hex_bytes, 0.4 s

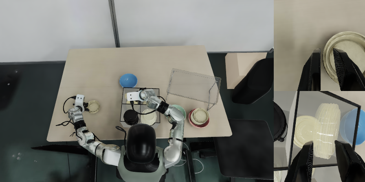R -18 920 490, -45 83 34, -10 -42 90, 30. L -352 1017 496, 12 68 72, 99 -1 -16, 18. Camera 1078, -1 86 50, 100 1 0

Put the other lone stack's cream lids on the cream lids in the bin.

7EF7F481A800800800FFF7FF80E80C800800800C92
